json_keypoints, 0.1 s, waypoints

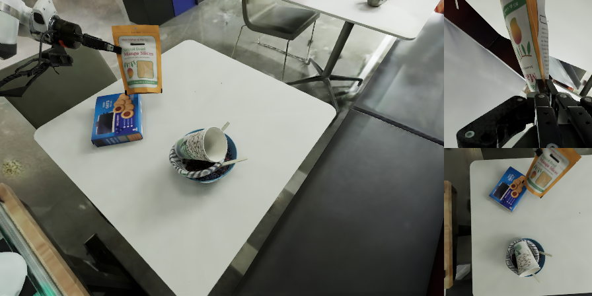R 593 280 175, 58 -74 -35, 52 66 -55, 6. Camera 303 -394 568, 43 36 -83, 63 -77 -1
{"arm": {"points": [523.6, 368.5, 216.1, 586.1, 271.1, 181.8, 599.7, 288.4, 167.4]}}

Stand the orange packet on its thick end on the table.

{"arm": {"points": [607.4, 376.9, 214.0, 678.9, 287.4, 176.8, 692.4, 302.2, 172.7]}}
